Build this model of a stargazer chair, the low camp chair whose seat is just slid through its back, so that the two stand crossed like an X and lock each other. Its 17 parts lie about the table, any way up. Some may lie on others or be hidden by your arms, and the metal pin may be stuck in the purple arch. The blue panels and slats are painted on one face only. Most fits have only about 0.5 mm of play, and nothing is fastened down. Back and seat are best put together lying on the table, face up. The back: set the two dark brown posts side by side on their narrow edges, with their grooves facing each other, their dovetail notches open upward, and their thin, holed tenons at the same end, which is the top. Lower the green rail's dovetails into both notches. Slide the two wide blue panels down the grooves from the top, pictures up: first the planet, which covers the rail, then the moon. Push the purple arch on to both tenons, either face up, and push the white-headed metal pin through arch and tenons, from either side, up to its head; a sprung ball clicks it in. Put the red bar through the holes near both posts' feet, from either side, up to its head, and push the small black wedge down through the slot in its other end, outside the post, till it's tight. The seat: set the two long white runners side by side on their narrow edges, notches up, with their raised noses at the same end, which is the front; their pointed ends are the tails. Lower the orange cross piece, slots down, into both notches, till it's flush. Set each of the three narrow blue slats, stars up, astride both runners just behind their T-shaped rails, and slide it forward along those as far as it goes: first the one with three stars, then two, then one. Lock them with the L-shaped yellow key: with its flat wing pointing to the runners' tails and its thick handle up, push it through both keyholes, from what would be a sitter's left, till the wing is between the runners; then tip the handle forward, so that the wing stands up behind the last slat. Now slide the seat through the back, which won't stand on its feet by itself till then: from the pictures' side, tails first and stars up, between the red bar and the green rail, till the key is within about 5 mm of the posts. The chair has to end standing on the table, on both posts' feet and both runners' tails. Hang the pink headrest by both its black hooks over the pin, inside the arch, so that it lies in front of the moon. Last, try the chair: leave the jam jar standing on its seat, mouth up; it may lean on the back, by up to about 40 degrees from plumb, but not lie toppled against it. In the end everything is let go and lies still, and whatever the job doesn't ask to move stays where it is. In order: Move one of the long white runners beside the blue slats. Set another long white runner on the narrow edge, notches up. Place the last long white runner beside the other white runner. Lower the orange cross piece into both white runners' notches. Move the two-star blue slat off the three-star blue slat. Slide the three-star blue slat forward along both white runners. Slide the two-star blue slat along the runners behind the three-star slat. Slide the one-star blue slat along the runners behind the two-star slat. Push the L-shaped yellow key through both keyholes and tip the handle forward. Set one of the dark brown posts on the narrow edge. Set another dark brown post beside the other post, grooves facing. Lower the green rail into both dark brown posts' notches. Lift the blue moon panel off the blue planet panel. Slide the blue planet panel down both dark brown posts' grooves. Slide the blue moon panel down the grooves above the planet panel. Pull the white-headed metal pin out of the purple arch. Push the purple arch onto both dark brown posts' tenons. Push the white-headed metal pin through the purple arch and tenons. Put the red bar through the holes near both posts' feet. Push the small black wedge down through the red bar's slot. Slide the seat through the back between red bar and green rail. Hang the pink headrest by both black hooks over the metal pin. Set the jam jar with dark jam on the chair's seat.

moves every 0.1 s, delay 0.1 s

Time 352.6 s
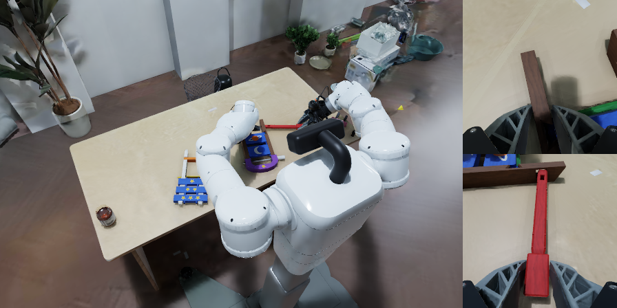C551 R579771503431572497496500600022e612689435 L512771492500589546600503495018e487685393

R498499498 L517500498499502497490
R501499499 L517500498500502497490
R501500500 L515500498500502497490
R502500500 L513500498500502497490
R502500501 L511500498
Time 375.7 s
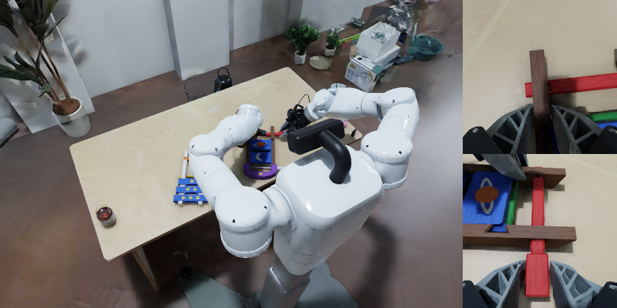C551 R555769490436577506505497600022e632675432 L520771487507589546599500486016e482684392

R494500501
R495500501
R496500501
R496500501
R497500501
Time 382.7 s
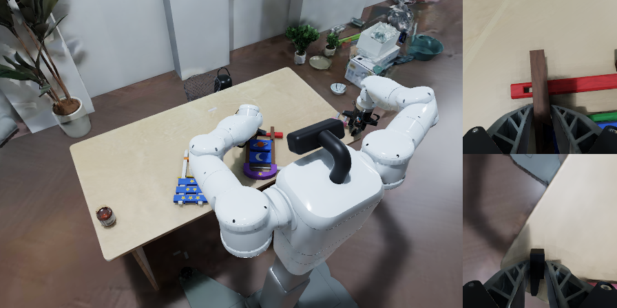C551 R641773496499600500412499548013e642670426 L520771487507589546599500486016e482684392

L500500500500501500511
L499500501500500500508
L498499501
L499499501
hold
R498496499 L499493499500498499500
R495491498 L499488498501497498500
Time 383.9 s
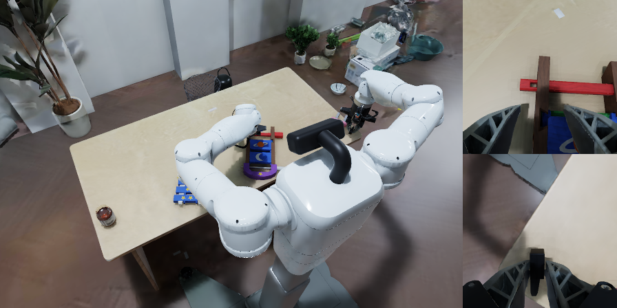C551 R630764491495600493411498545013e644666425 L518760482509584554598483510044e469688383

R454486487496497506490 L498490480505480482500e477526468
R449487485495497506490 L497491478505478479500
R447487483494496507490 L496491475505478479500
R444488484495496507490 L496492474504479478500
R445488483495496507490 L496492474504479476500
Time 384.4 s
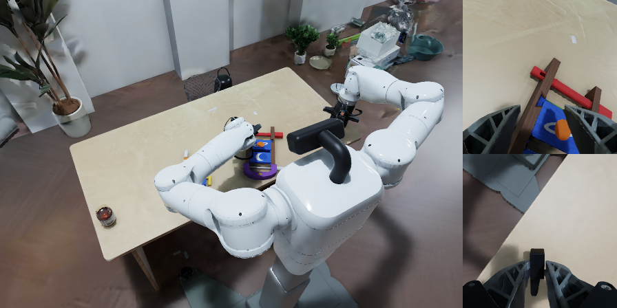C551 R607759483485598483409494542013e642665426 L516755472514574566577450540044e460697367

R444487482494496507490 L495491475505479475500e491527455
R445487483494496507490e490506508 L495492474504480475500e495527453
R445488483495496507490e488507508 L496493474503481474500
R445490481494497508490 L495492474504482474500
R445489481494496508490 L494492474503483474500
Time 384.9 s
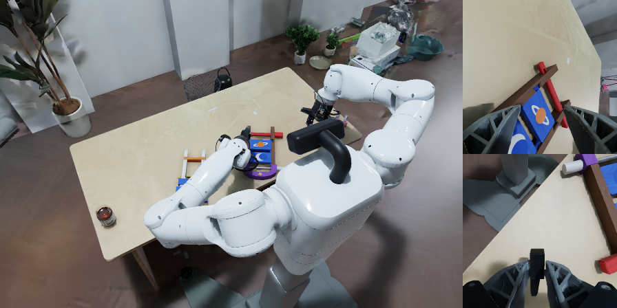C551 R578753473474592471408486538013e636666430 L514748461519559578528420553044e457708345

R446489481495496507490 L495493474502484473500
R446489481495497507490 L494491475503484472500e509516451
R446489481494497507490 L494493474503485471500e513515450
R446489481494497508490 L494494473502486471500
R447490482495497508490 L493494474501487471500
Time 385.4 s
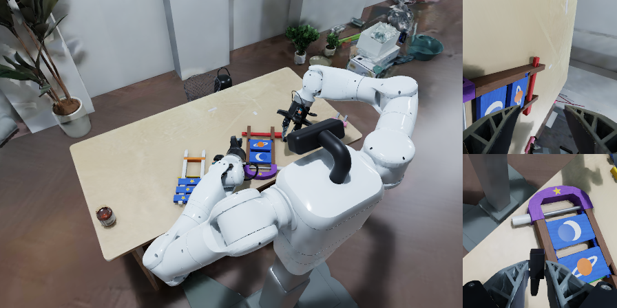C551 R550748463464584460409478534013e626667436 L511742449523543587470418548044e460714322

R447490482495497507490 L494492475501489470500
R447489481495497507490 L493493475501490470500e527507453
R448489482495498508490 L493493475501491471500e535509454
R451490483495498508490 L494493476501491471500
R458492486496498506490 L495495485501493476500
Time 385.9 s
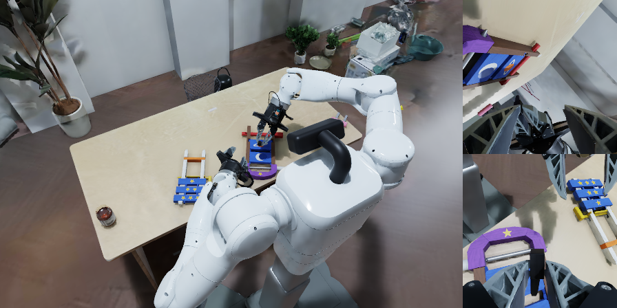C551 R523743454455575451411469533013e613670440 L508737438527526593424446537044e471717303

R463492488496498505490 L498497492500495481500e535510482
R471494491497499504490e482510501 L500499501500496487500e539516493
R478495494498499503490e487509500 L500501507500497490500
R489497497 L501501506500499495500
R496498499 L500500502e509504501
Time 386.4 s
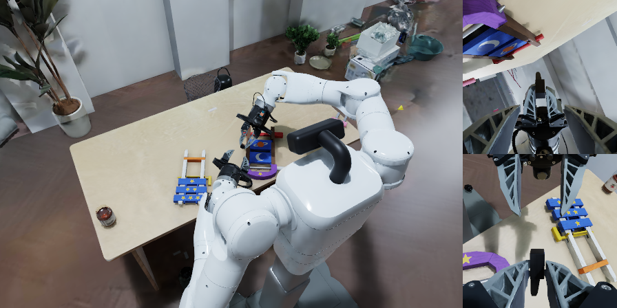C551 R510740449453570446412465532013e605674441 L508736438527519594412464532044e483721297

Le508503499
hold
hold
hold
L502503508500500500486
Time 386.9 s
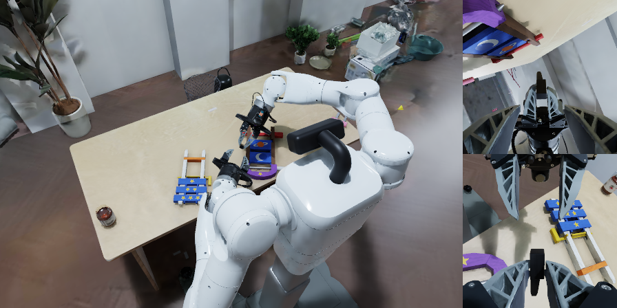C551 R510740449452570446412465532013e604674441 L508736438527519594412464532041e487723299

L503506514500500499486
L503506515500500499492e523513514
L501504509e528512509
L499501508
L500502508
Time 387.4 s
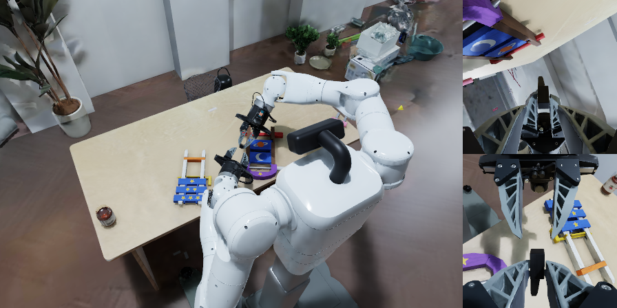C551 R510740449452570446412465532013e604674441 L509738443527519594412465532030e493726303

L502502508e521507509
L502502506e527508508
L500501507
L501502507
L501501506e516504508
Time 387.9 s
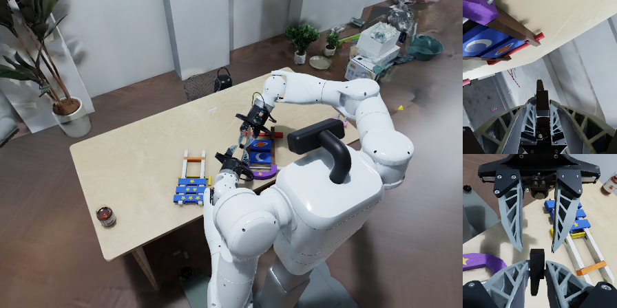C551 R510740449452570446412465532013e604674441 L510738447527519594412465532030e500729306

L501501503e516503505
hold
L499501500500500500470
L499501500500500500470
L499501500500500500484
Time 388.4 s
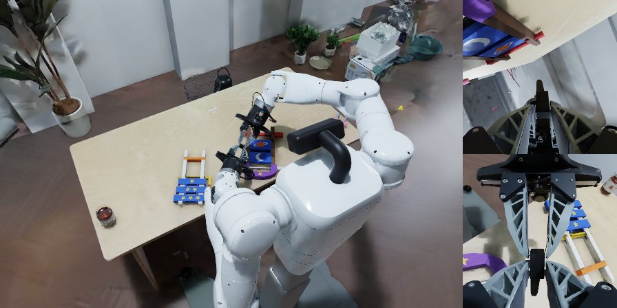C551 R510740449452570446412465532013e604674441 L511738448527519594412465532013e503729308

L500501500500500500488
L500501500500500500488
L500501500500500500488
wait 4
R500500500500500501514
R500500500500500501512
R500500500500500500509
hold
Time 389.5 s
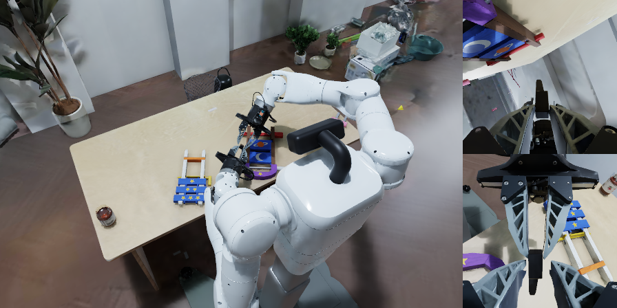C551 R510740449452569446412464532024e605673441 L511739448527519594412465532013e503729308

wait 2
R507489509
R515478517
R510482517
R503493508
hold
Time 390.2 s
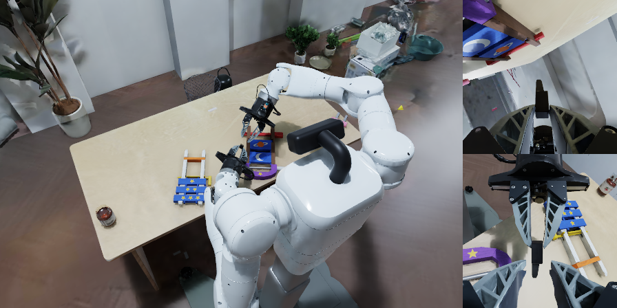C551 R514735453452569446412465532024e606671441 L511739448527519594412465532013e503729308

hold
R501498502 L500500501500501505490
R502498504 L500501503501502511490
R504497507501501501500 L501501506503504519490
R505497508501502501500 L502501507504505524490e487501508
R506496508502502500500 L502502508503507528490e484501510
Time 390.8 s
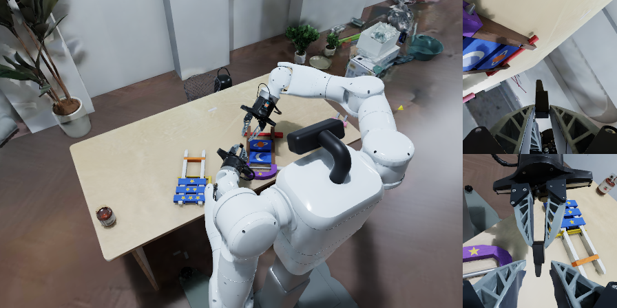C551 R515734455451569447413464533024e607671441 L510739450526522594426442534013e498729310

R505496508502502500500 L502503509503508530490
R505495509 L502501510504508530490
R506496510501502501500 L502502510504509530490
R506496510e504491500 L502502510504510531490
R506497510501502501500e504491500 L502504510503510531490
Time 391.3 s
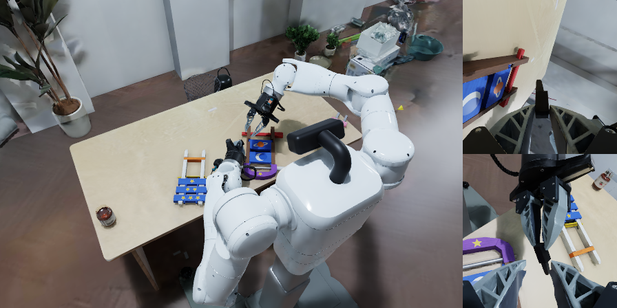C551 R518732459449570450414462535024e609670441 L511740454524531592474411537013e487728316

R507501511502502500500 L503504509502510530490e481496517
R507503511502503501500 L502503509503511530490e483496517
R506505511502503501500 L501502510503511530490
R506506510502503500500 L500504510502511530490
R506506510502503500500 L501503510502512530490
